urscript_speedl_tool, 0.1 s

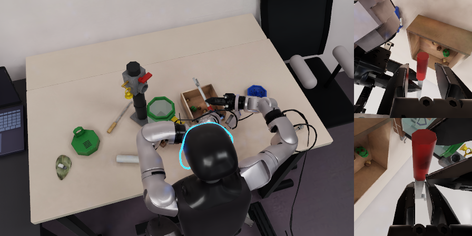R 117 925 646, -94 25 22, -33 -81 -48, 12. L 131 938 593, 21 69 69, -83 50 -24, 36. Camera 1067, 0 85 53, 100 0 0

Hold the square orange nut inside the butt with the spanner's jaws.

speedl(in_tool([0.000, 0.000, 0.000, 0.00, 0.00, 0.00]), a=5) # right
rq_move(255) # right
speedl(in_tool([-0.001, 0.003, 0.035, 0.00, 0.00, 0.00]), a=5) # left
rq_move(146) # left
